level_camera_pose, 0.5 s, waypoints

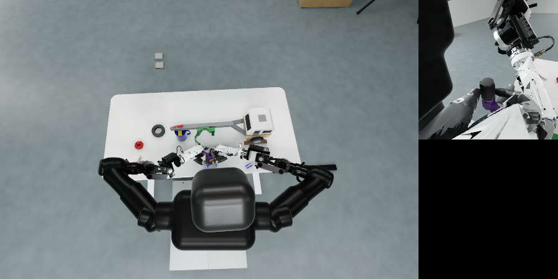R 5 958 245, -82 25 -51, -51 5 86, 20, tips -17 121 198, -18 161 214, -29 117 165, -49 121 160, -70 124 156. L 18 1052 288, 84 50 -22, 26 -1 97, 39, tips 19 100 206, 21 169 209, 30 114 158, 51 119 153, 72 125 149. Camera 1207, 1 94 35, 100 -1 0
R501739311418525449449505586020t500500500i500500500m500500500r500500500l500500500 L504763322584550478526499597039t500500500i500500500m500500500r500500500l500500500

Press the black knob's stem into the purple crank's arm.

R501739311418525449448505585037t500497501i500505500 L504763322584550478526499597057t500496500i499505499
